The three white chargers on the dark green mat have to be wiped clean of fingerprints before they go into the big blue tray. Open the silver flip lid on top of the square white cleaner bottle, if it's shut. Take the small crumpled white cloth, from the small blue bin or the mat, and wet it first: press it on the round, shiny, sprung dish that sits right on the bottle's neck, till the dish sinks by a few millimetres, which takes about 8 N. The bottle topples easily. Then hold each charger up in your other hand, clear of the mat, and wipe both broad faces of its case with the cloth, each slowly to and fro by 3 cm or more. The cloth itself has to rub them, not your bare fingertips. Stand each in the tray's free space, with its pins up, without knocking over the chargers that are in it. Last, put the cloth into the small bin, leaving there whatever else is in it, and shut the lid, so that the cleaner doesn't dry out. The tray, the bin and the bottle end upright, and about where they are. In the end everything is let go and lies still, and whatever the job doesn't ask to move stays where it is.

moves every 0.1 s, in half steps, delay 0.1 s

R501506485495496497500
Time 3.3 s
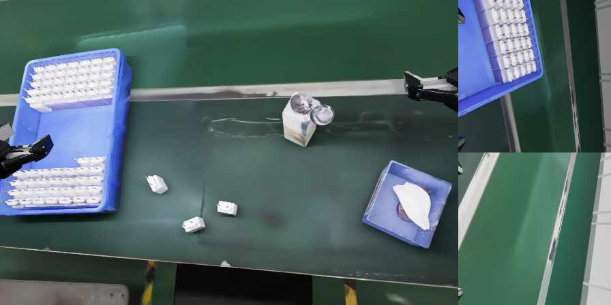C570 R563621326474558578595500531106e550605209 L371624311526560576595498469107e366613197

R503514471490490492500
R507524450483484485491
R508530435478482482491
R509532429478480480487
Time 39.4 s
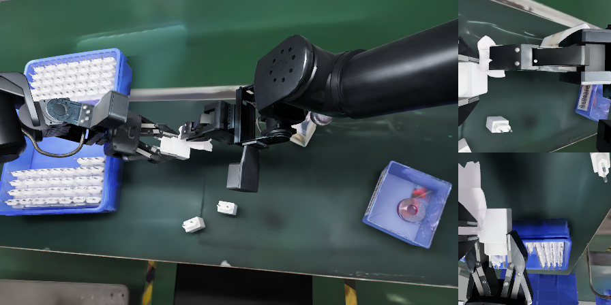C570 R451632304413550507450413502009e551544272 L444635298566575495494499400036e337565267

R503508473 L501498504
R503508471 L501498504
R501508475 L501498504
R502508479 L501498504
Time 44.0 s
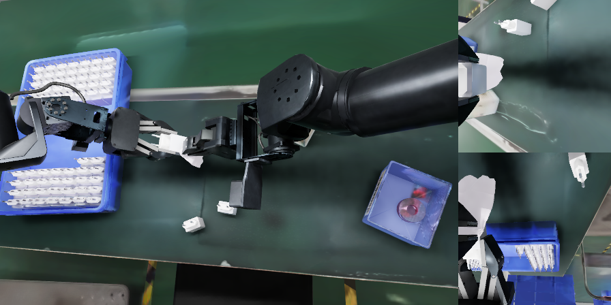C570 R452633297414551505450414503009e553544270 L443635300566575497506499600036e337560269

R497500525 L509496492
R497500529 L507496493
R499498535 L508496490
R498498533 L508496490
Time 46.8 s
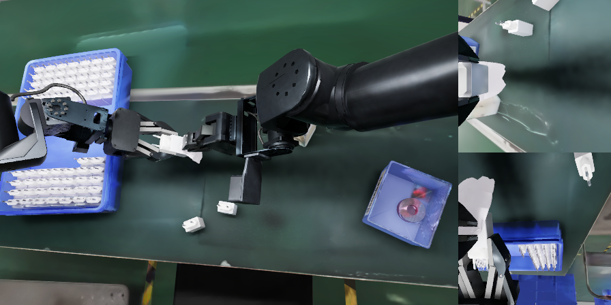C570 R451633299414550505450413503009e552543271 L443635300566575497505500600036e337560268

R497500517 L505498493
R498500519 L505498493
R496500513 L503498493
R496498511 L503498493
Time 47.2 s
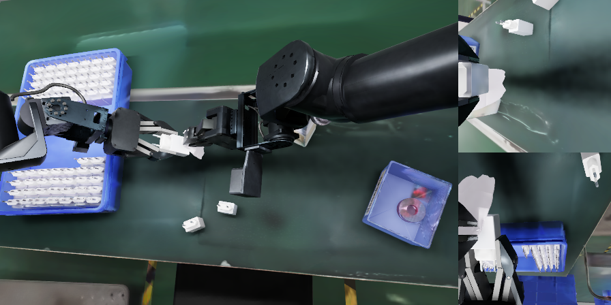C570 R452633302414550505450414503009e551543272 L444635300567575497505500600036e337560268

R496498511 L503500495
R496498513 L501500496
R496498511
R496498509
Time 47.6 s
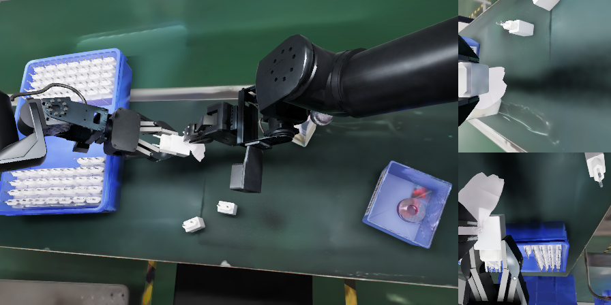C570 R452633304414550505450414504009e550543273 L444635300567574497505500600036e337560268

R495498507
R497498505
R496498503
R496498503
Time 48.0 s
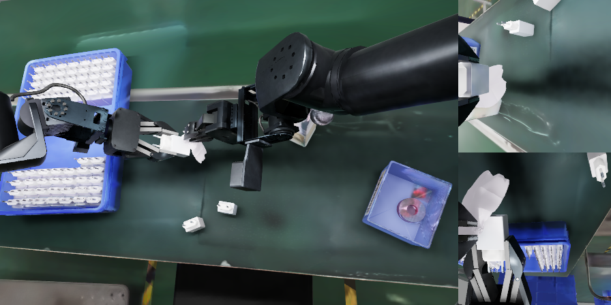C570 R452633305414551505450414504009e549543273 L444635299567574497506500600036e337560268

R496498503
R496498503
R496498503
R496498503
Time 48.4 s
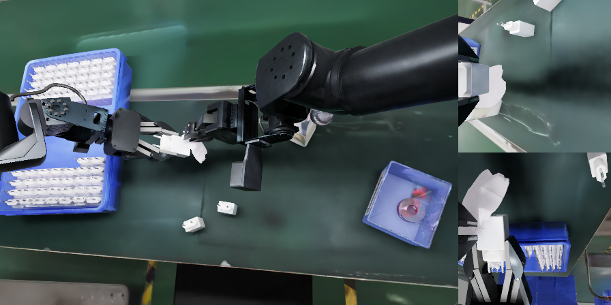C570 R452633304414551505450414504009e549543273 L444635299567574496506500600036e337560268

R496498503
R496498503
R496498503
R496498503
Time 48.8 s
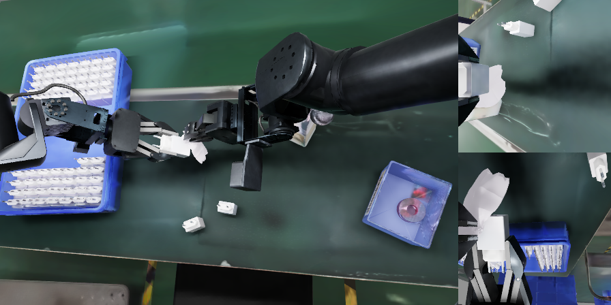C570 R452633305414551505450414504009e549543273 L444635299567574496506500600036e337560268

R496498503
R496498503
R496498503
R496498503
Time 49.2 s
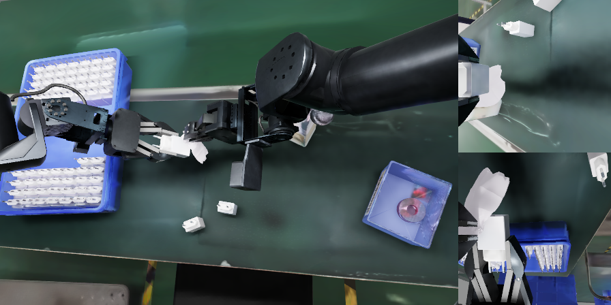C570 R452633305414550505450414504009e549543273 L444635299567574496506500600036e337560268

R496496501
R496496501
R496498501
R498498500
R498496500
R496496501
R496498501
R498498500
R508484488 L480496504498498502490
R518472476 L459494508498494502490
R539462480 L448498524497482507490
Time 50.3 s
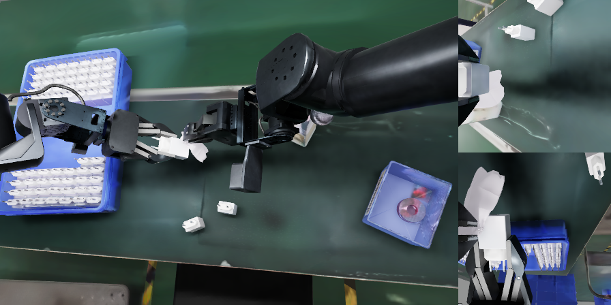C570 R452631303414550505450413504009e551542272 L443634298567574495506501600036e336560267

R554456485 L443506533494474513490
R551460492 L455506529496478511490
R552460496 L455506531496478511490
R558458497 L449508530492474514490
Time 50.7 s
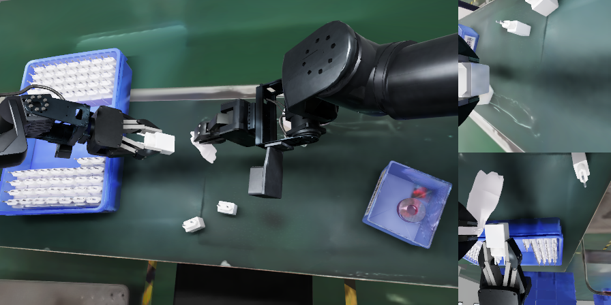C570 R460624300413550505450413504009e558537265 L436634301565576500494505600036e333558264

R557460501 L450506534494476513490
R557460501 L448506535496476513490
R559456499 L444506535494472513490
R549464503 L451506532494476511490
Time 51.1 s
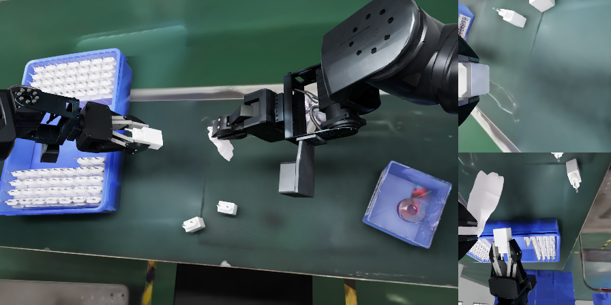C570 R471617299413550505450413504009e565533257 L428634305559581505478511597036e331556263

R540472505 L446506535494474513490
R536476499 L434508537491466516490
R523486502 L428506540491464516490
R509494502 L428506540491466516490
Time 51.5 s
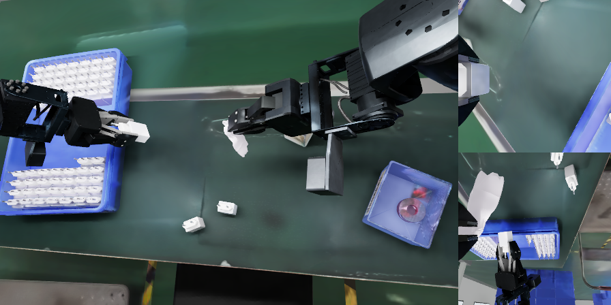C570 R480610299413550505450413503009e569530250 L418635310550586510456515588036e331555262

L428506540489466516490
L428506540489464516490
R504502497 L430504540491466516490
R504502497 L432504536491466516490
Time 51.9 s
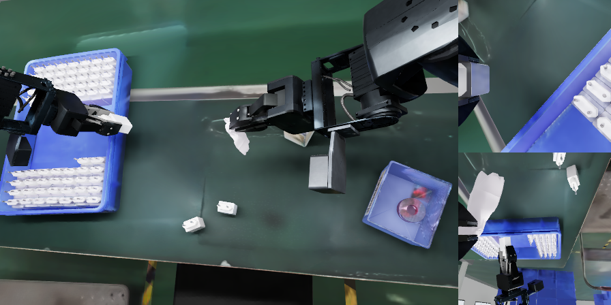C570 R480609299414550506450413503009e570530249 L406636317539591513434518573036e331554263

L432504536489466516490e505508507
L429506534489466516490e508510509
L431508532489466516490
L430508530487466517490
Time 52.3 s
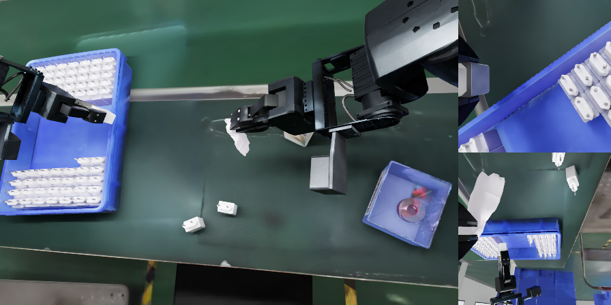C570 R481610299414550506450413503009e570530249 L394636323527595514417515554036e332555264

L431506532487466515490
L428506530489466516490
L428506528489466516490
L430506528487468515490
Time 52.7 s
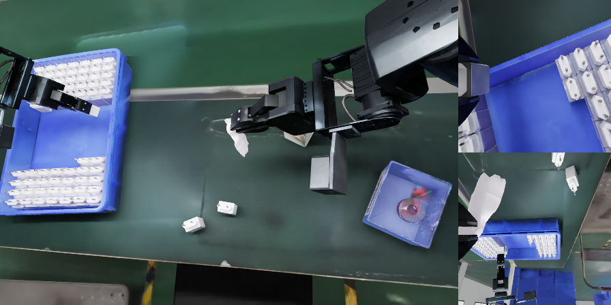C570 R481610299414550505450413503009e570530249 L383637329515598511405511531036e335554268

L430506528487468517490
L430506528487466517490
L441532522490474512490
L452558515492482512490
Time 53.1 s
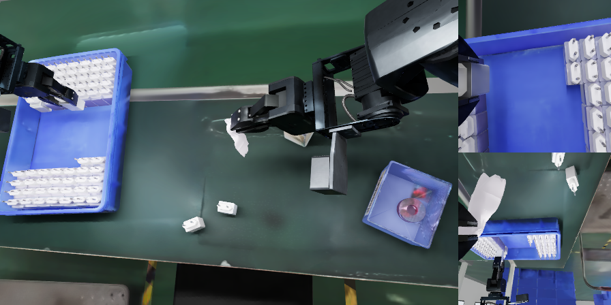C570 R481610299414550505450413503009e570530249 L373638334506600504401505510036e338554271

L466556503494488509490
L477558496495494505490
L483562495
L486560492
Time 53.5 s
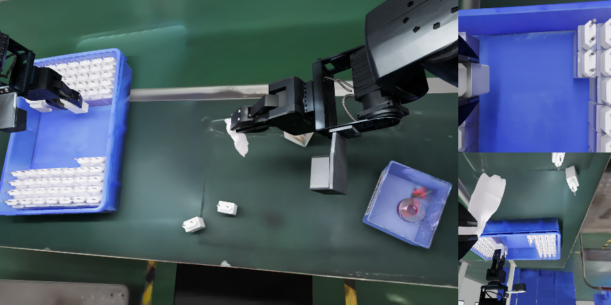C570 R481610299414550505450413503009e570530249 L368650337502600502400502500036e343558275

L486540492
L484532493e506522499
L485530495e506522499
L490528492
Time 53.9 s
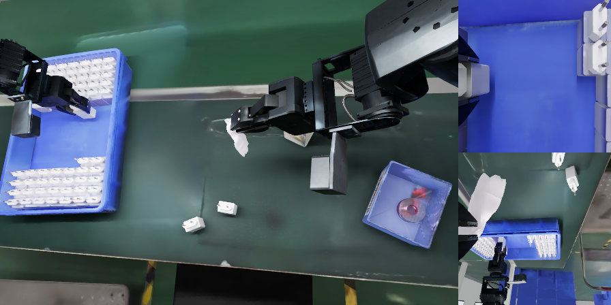C570 R481610299414550505450413503009e570530249 L368658337501600502400501500036e346563276

L491518494
L487514496
L485514497
L485516495
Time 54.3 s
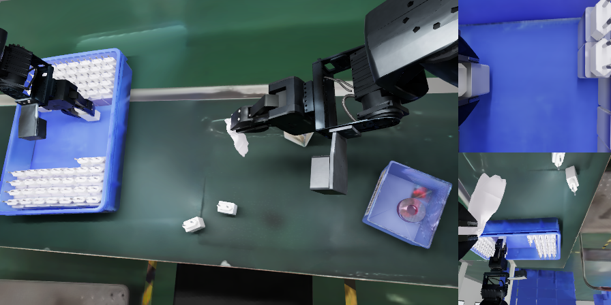C570 R481610299414550505450413503009e570530249 L368661337502600502400502500036e347565276

L486516492
L486514492
L485512495
L485510495
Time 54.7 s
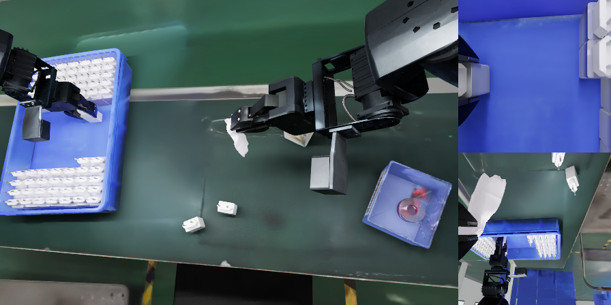C570 R481610299414550505450413503009e570530249 L368663337502600502400502500036e348566277

L485506495499500504518
L485504495499500504518
L487504494498500502516
L484504493498500502505
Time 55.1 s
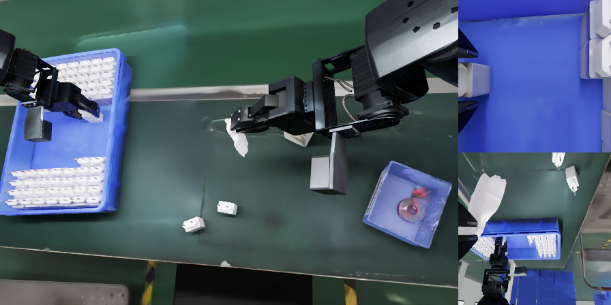C570 R481610299414550505450413503009e570530249 L368664337502600502400502500051e348566277

L484502493
L489502494
L493502497
L496500499
